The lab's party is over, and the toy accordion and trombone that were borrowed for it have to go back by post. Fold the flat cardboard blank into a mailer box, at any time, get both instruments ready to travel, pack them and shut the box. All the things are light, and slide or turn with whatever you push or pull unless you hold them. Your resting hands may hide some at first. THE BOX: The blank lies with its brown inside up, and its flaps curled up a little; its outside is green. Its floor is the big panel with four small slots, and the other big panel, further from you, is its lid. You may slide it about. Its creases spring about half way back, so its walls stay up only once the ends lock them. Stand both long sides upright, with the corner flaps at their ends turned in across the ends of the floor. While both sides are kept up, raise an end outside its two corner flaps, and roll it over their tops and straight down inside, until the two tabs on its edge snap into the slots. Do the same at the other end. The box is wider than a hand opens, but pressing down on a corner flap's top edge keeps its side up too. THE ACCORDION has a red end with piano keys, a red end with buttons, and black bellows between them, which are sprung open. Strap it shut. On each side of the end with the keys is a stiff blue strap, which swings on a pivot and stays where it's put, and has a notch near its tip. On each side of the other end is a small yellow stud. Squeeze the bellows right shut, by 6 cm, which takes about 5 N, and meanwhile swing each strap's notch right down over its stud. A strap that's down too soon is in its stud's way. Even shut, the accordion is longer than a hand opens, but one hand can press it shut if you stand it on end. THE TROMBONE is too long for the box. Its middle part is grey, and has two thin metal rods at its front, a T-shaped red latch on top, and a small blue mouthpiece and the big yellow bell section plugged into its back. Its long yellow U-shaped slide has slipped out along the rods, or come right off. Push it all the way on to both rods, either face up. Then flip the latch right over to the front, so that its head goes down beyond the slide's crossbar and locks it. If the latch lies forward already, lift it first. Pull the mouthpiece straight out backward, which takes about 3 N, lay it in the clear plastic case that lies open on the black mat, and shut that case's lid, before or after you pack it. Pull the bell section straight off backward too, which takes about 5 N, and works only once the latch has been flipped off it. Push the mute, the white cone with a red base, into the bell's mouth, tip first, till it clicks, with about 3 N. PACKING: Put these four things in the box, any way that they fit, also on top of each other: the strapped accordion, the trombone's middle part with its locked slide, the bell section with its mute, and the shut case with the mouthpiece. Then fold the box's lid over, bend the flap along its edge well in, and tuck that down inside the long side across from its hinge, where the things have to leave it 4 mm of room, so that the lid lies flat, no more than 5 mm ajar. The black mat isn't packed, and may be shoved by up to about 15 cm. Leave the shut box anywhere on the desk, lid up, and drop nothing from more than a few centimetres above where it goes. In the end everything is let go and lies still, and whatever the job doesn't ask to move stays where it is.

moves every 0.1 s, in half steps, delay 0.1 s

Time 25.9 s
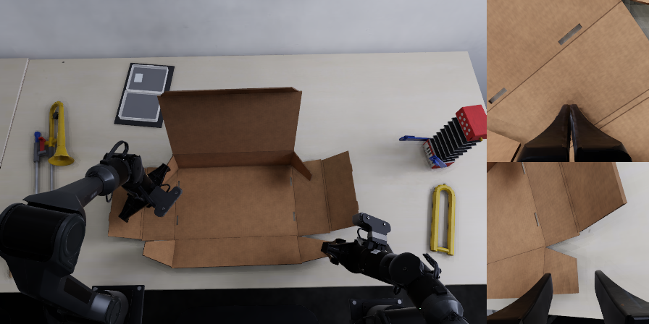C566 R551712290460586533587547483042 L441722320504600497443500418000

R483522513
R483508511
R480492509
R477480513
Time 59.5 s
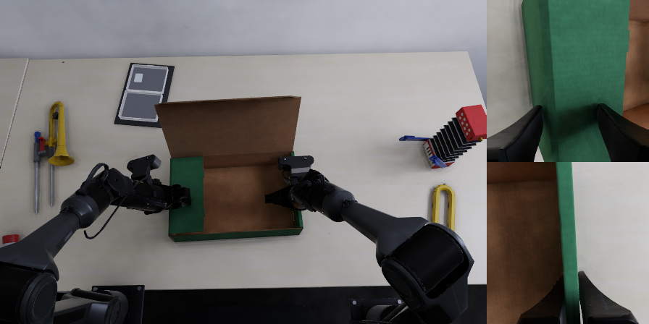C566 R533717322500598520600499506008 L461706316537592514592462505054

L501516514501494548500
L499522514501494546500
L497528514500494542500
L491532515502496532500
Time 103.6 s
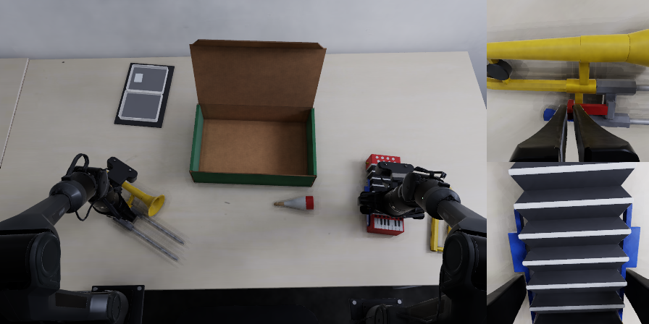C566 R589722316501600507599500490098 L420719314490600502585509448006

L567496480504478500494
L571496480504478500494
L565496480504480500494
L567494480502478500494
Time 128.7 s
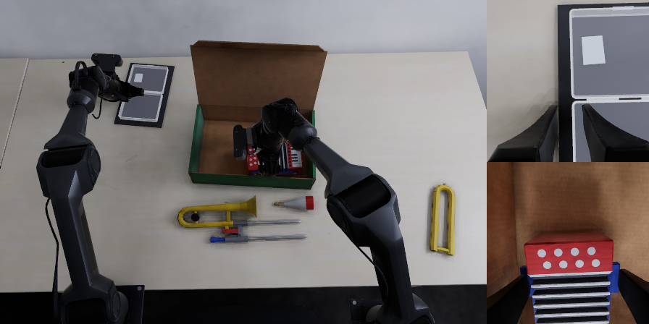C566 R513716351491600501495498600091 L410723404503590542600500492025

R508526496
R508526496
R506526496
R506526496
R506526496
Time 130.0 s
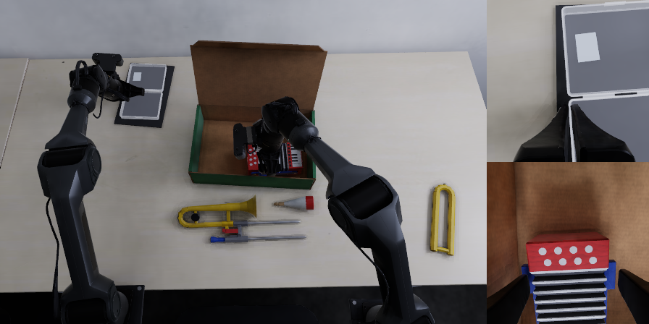C566 R513713351490599503495497600091 L410722404503591542600500492003

R553444485500530498500
R570454490498536498500 L500486498
R581460487498538496500 L500468498
R577470488496534496500 L500464498
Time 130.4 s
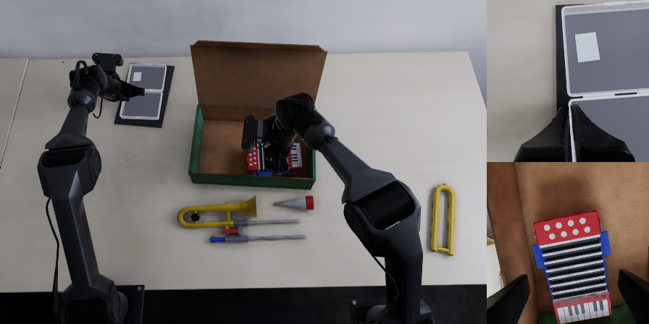C566 R520705349489599504512497599091 L410722404503591541600500492003

R577474488496532496500 L503438490502510502498
R579478486496532494500 L507414482504518506498
R585478483496534494500 L511398473506524508498
R563484486498524494500 L509426479506518506498
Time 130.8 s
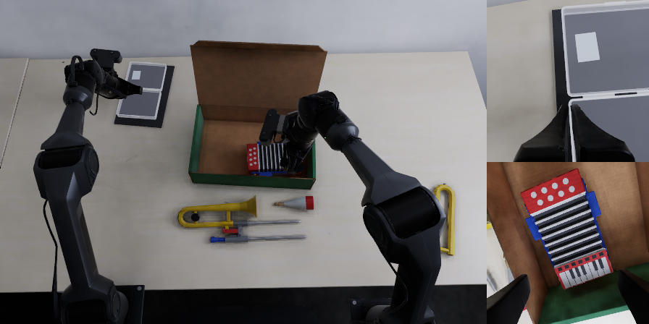C566 R533701347491599504532499595091 L411713402504591541599503485003

R563486486498524494500 L512434471504520506498
R571488484496528494500 L516434463502524506498
R583488483496532496500 L520426457504528506498
R593490483498536496500 L523418453506532508498
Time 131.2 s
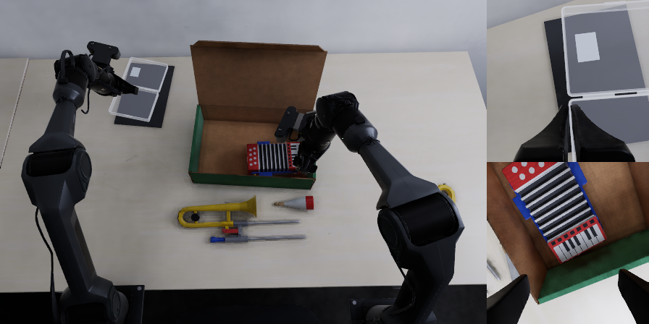C566 R541699346492600504543500590091 L412705397505591541596506474003

R597490481498538496500 L525418449506534508498
R585492483498534496500 L523432453504530508498
R585494485500534496500 L527438450504532506498
R587496483500536494500 L531444448506534508498
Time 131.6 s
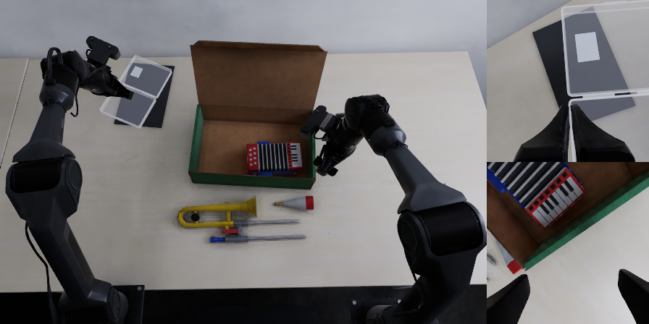C566 R555698343494600502560502580091 L415693390508590542590512458003

R581498483500534494500 L531450452506530506498
R585498479500534496500 L535452452506532506498
R589500477500536496500 L537454452506532506498
R581500477500532496500 L536460454506530506498
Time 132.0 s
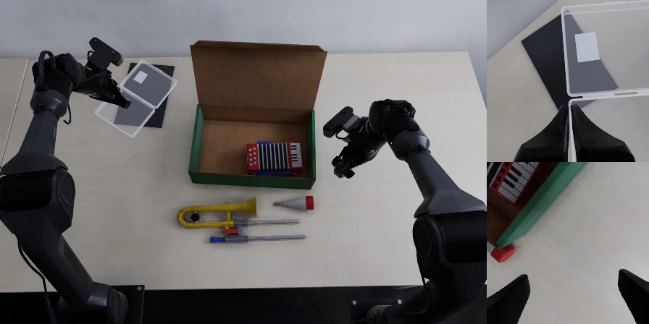C566 R569699339495600502576502565091 L420685381512590543580517442003

R581502476500534496500 L540466454506532506498
R585504471500536496500 L543468454506534506498
R579504472500534496500 L542472458506530506498
R580504470500534494500 L546474459508532506498
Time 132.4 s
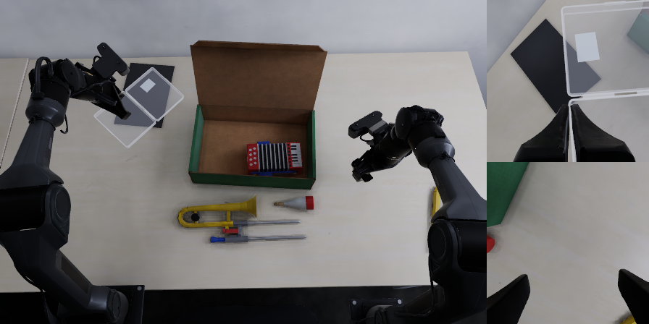C566 R579699336496600502586503551091 L425681375515589543569522431003

R582504465500536494500 L550478459508534506498
R576504468500532496500 L546480465508530504498
R578506466500534496500 L552482469508532504498
R580508464498536496500 L557484473510532503498
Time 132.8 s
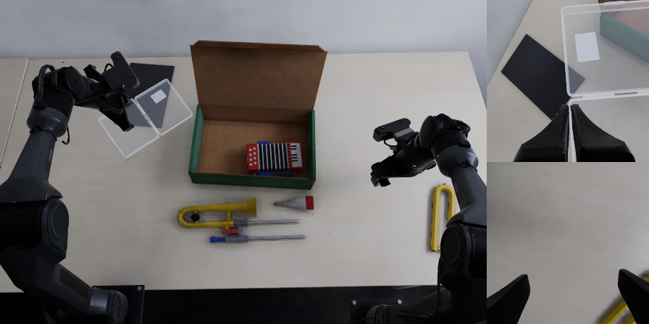C566 R593701331497600502595502532091 L433678368520589542552526419003

R572506464498532496500 L553486475510528503498
R576506462498534496500 L561490481510530503498
R578508458498534496500 L567492484510532501498
R572508460498532496500 L565494486510530501498
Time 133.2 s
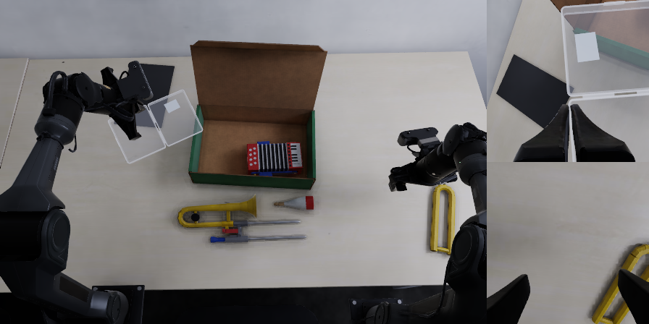C566 R603702327498600501599502516091 L441678365524588540538530413003

R572508460498532496500 L572498490510530499498
R574508460498534496500 L580502494508530500498
R572510458498534496500 L584502497508528498498
R574512458498532496500 L586510501506526498498
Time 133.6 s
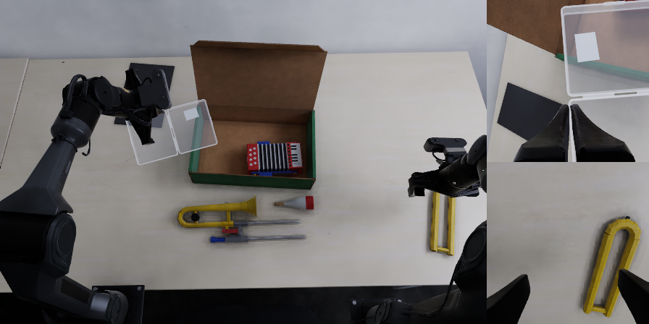C566 R614704321498600501600502497091 L452678363530587538522533408003

R574514458496532496500 L587516507504524496498
R578516458494532498500 L589516509504524496498
R554512469496522498500 L563508511506516496498
R531506482498512496500 L563508511506512496498
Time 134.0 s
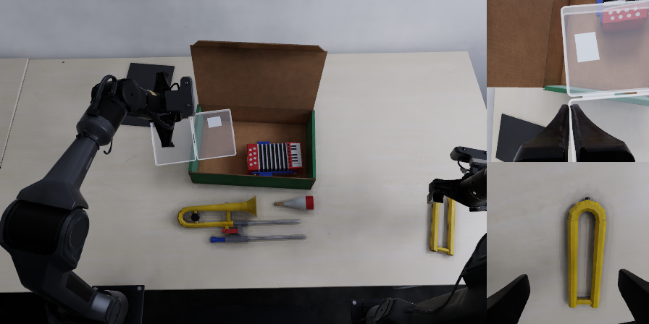C566 R626706315499600500597501477091 L467682362536587533507533406003

R516502491 L571512512504512494498
R510502495 L585516511504514494498
R506502494 L563510509502510494498
R506502494 L562512507502510494498
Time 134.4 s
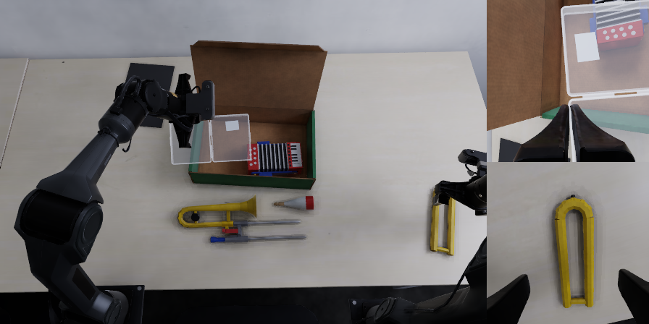C566 R627706314500600500597500475091 L478686363539587530499533406003

R504502496 L571514508502510494498
R502500496 L583520507502512494498
L562514505502508494498
L535530508498502496498
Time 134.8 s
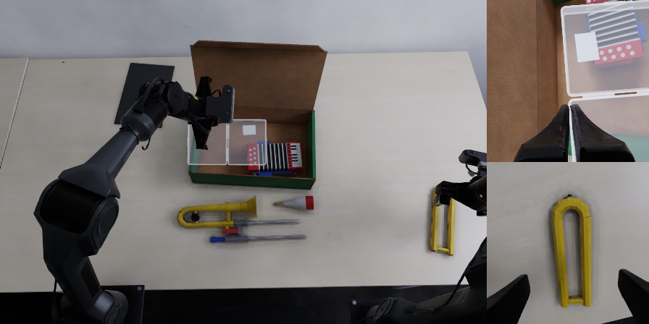C566 R628706314501600499597499475091 L488689363542587527494533406003

L515548511494498496498
L503560516490498497498
L501564514488498497498
L499560514488498497498
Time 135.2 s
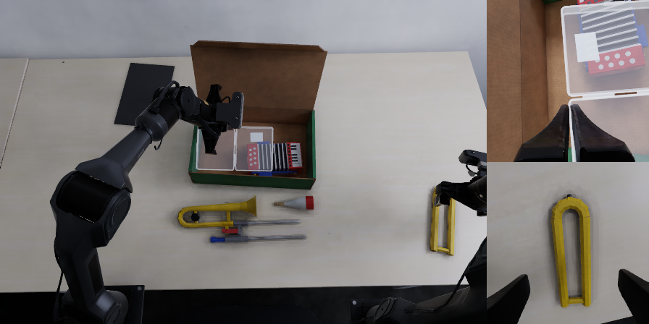C566 R628706314501600499597499475091 L491698363542588522493527404003

L497554512488498497498
L497550510488498497498
L496548506488498497498
L496546504486498497498
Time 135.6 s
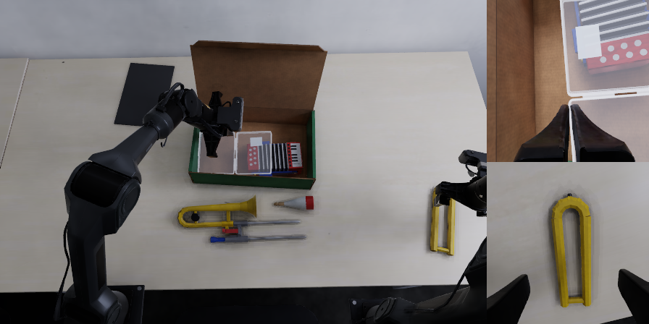C566 R628706314501600499597499475091 L490708364542590516494520402003

L496542502488498497498
L496534500488500497498
L498520500492500496498
L498514502494500498498
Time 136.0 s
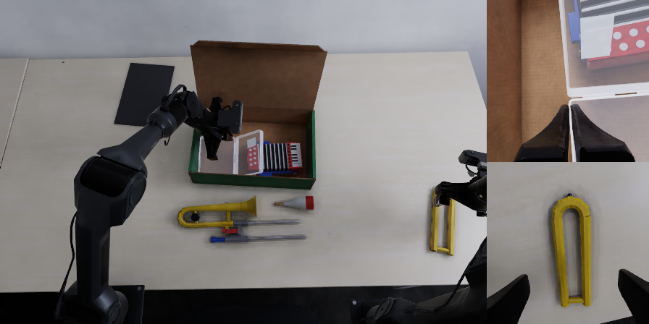C566 R628706314501600499597499475091 L490716364541590510494514401003

L498512502494498498498
L498512502494498496498
L498514500494498496498
L496516500494498498498
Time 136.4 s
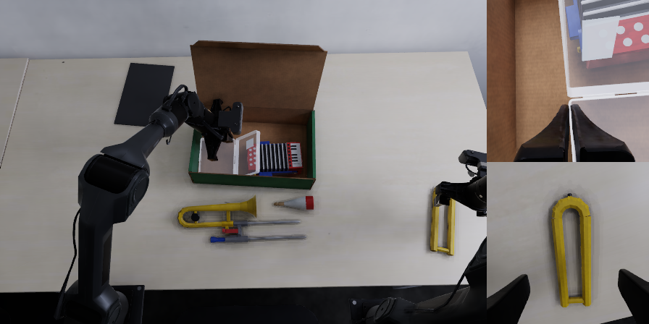C566 R628706314501600499597499475091 L490719364541591508494511401003

L498514502494498498498
L498508502
L498506500
L496506500
